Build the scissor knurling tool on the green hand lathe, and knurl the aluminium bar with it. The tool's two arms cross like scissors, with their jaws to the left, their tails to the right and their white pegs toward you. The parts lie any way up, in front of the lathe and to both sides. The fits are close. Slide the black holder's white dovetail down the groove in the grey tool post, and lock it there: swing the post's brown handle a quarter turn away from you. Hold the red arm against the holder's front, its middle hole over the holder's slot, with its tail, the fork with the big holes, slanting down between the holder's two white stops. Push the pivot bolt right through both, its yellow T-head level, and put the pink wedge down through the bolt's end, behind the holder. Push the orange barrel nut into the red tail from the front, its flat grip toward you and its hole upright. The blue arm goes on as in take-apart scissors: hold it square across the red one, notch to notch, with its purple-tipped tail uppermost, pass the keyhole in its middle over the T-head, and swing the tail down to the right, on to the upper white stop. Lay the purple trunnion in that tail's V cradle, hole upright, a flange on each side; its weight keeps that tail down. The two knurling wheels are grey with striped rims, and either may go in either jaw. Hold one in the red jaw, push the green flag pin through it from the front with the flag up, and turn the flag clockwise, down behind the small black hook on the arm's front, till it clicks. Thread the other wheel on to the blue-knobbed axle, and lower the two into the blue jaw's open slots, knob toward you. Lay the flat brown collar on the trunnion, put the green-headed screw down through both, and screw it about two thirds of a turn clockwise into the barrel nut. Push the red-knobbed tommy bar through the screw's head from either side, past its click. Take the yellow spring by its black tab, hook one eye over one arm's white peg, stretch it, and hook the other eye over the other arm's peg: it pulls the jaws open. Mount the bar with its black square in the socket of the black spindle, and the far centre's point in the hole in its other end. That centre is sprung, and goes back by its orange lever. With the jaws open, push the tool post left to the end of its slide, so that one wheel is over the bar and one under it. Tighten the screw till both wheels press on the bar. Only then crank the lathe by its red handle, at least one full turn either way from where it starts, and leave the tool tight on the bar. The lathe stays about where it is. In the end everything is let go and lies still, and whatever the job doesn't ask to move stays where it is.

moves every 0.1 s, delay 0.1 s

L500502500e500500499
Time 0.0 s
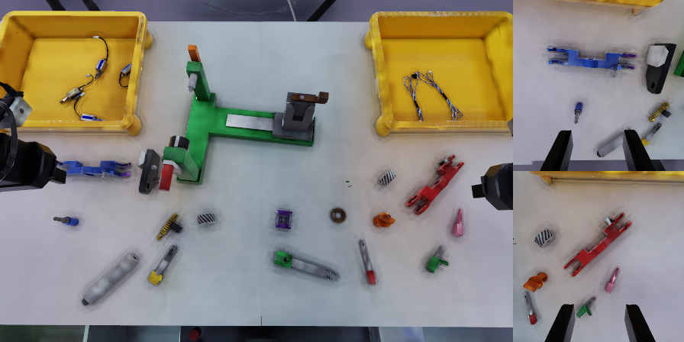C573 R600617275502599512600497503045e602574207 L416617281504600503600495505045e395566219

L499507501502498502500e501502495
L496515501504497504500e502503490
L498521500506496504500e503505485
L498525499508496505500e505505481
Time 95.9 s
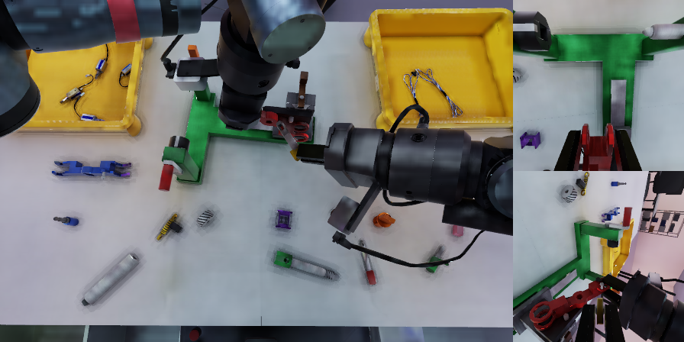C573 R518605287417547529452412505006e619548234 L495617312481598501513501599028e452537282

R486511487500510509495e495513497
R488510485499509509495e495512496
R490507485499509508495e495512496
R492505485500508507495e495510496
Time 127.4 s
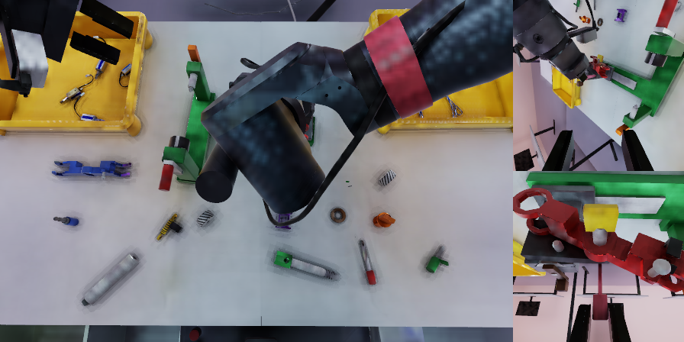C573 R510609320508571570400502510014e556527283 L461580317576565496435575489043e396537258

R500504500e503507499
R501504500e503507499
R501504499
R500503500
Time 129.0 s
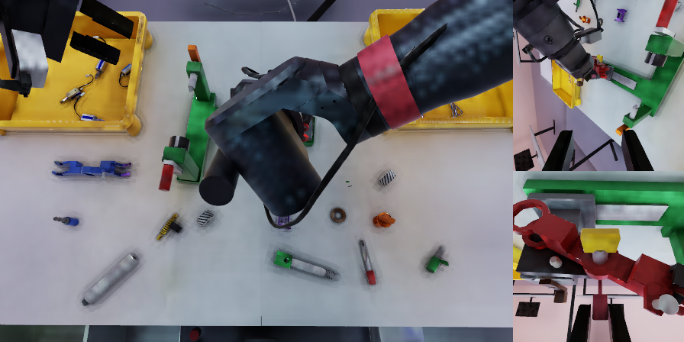C573 R510613320508571570400502510014e556530282 L461580317576565496435575489043e396537258

R500504500
R501503500
R501503500
R501504500
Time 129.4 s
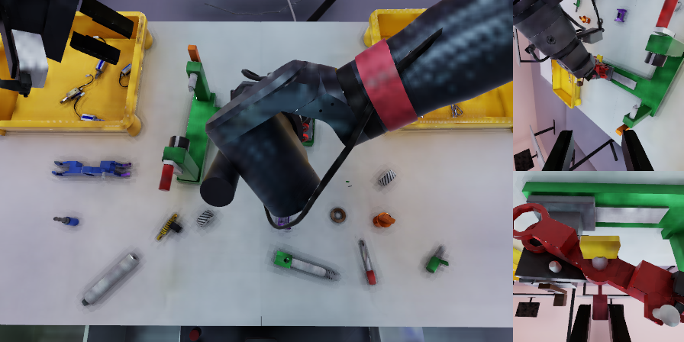C573 R510614320508571570400502510014e556531282 L461580317576565496435575489043e396537258

R501504500
R501503500
R501503500e503507499
R501504500e503507499
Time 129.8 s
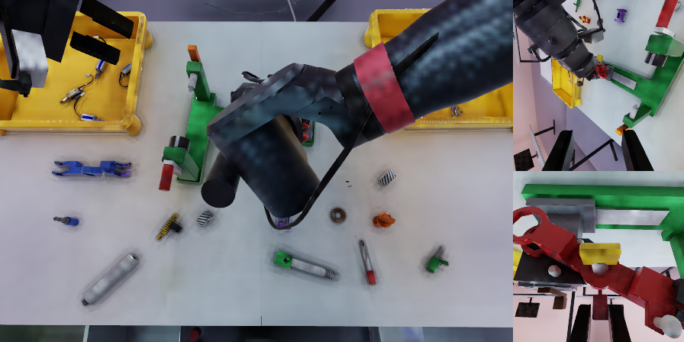C573 R510616319508571570400502509014e556532282 L461580317576565496435575489043e396537258

R501504500
R501504500
R501505499498500500490
R502505497
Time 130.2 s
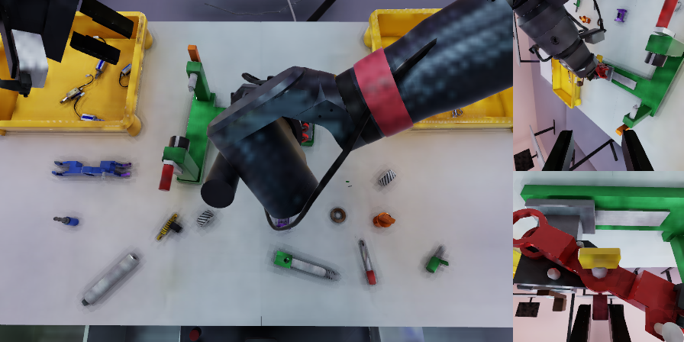C573 R510616320508571570400502510014e556533282 L461580317576565496435575489043e396537258

R500500500500500500490
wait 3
R500501500500500500516
R500501500500500500516
R500500500500500500512
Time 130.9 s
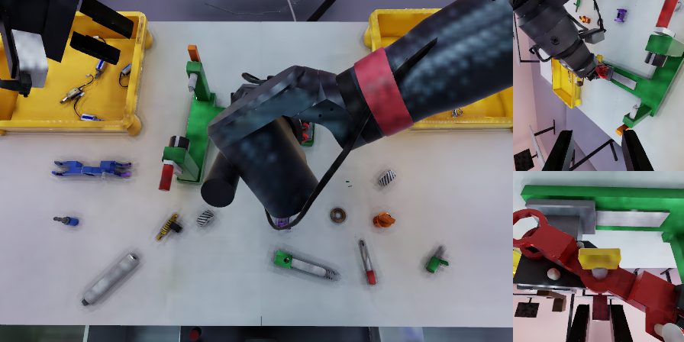C573 R510616320508571570400502509027e556533282 L461580317576565496435575489043e396537258

hold
hold
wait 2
R500478493
R499455487
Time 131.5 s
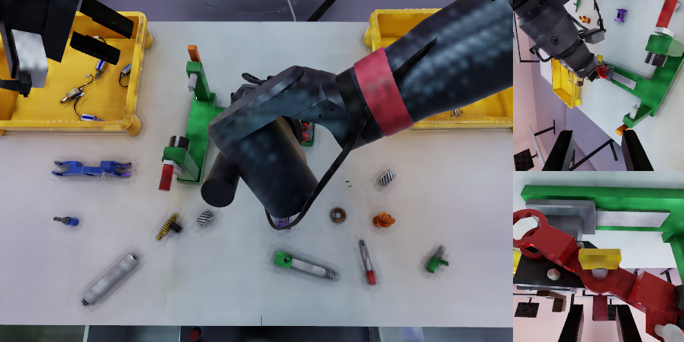C573 R510615319508571570400502509028e556532282 L461580317576565496435575489043e396537258

R497467493
R499490499
hold
hold
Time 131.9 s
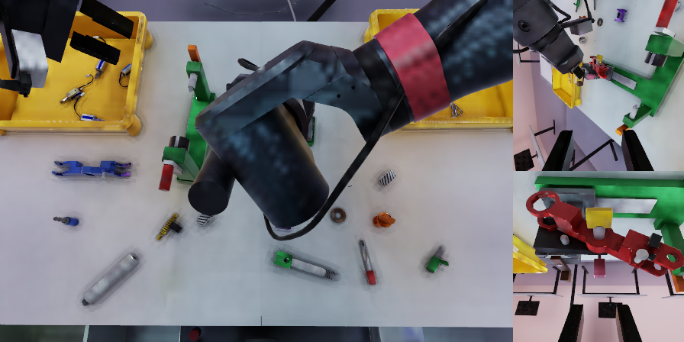C573 R509605316508571570400502509028e558526283 L461580317576565496435575489043e396537258

hold
R503502499499502501500e502501500
R508506496497507504500e507504500
R515513492494513508500e514508499
R523519487491518511500e520512498
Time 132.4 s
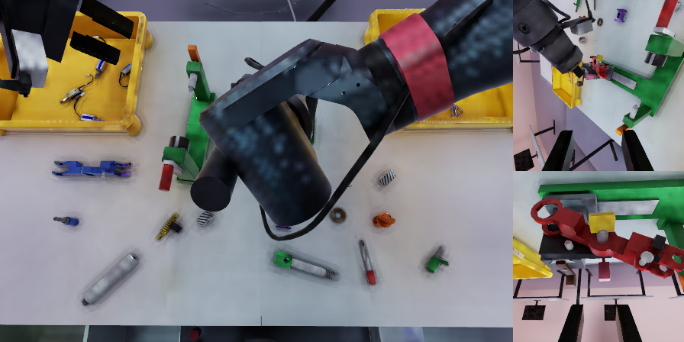C573 R511607315510573568401497517028e560528282 L461580317576565496435575489043e396537258

R529523482489524513500e526516496
R533525477489529514500e530519493
R537527473488533515500e533520490
R541528469488537514500e536520487
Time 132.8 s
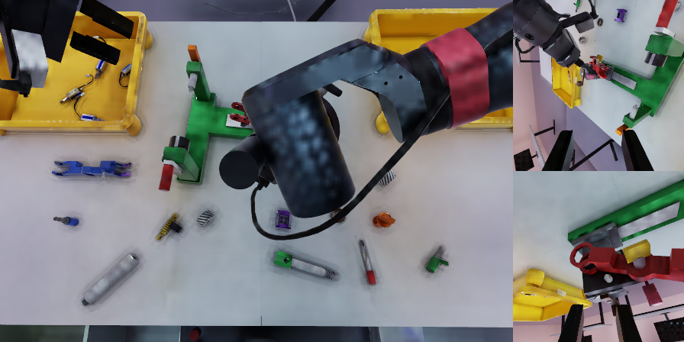C573 R524616307516585550417484554028e571534280 L461580317576565496435575489043e396537258

R542526466488540513500e537519484
R542524463489541511500e538518481
R542522462490541509500e537515478
R541519461490541507500e536512476
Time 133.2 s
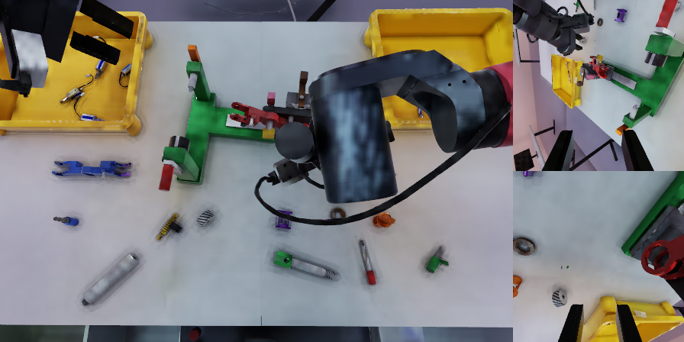C573 R544627291522595520475486596028e588541272 L461580317576565496435575489043e396537258

R539515462492540505500e534510475
R536512463493537502500e530507476
R531509465493532501500e526504477
R526506471495528500500e522502480
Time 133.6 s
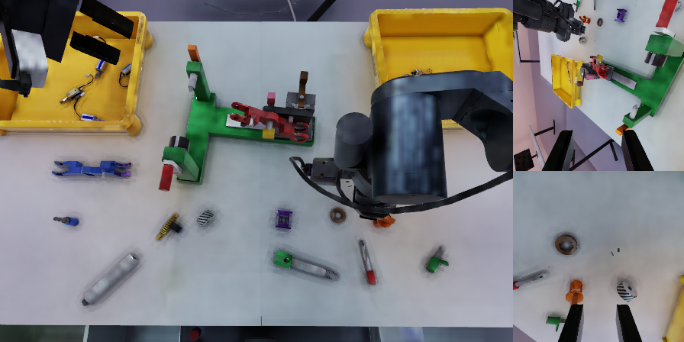C573 R557632277523597499525495597028e600544264 L461580317576565496435575489043e396537258

R522504476496523499500e517501483
R516502482497516499500e513500487
R509501489498509500500e507500492
R503500495499504500500e503500497
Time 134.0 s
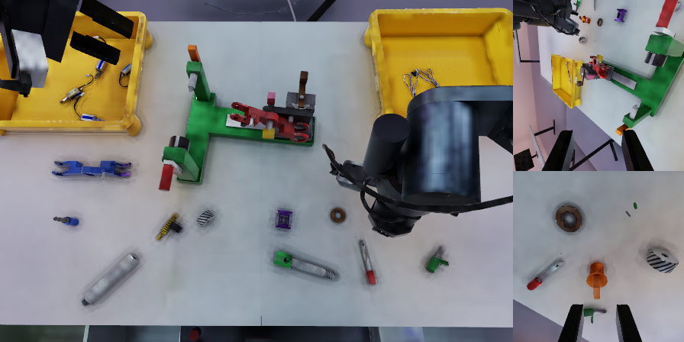C573 R565633269522597488552499585028e606545258 L461580317576565496435575489043e396537258

hold
hold
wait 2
R500504499
R501508498499499500500
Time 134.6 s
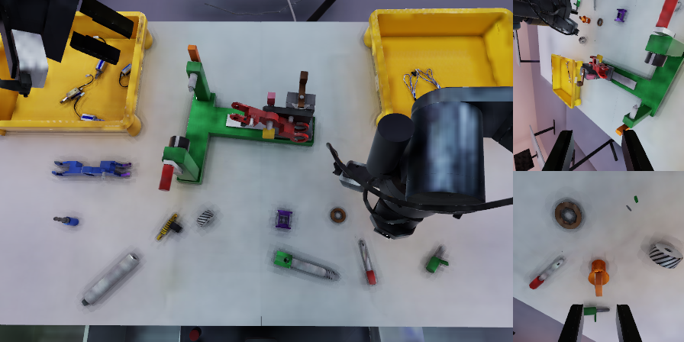C573 R566633268522597487554499584028e607545257 L461580317576565496435575489043e396537258

R502509499
R503508499500499500500
R502507499
R502507499
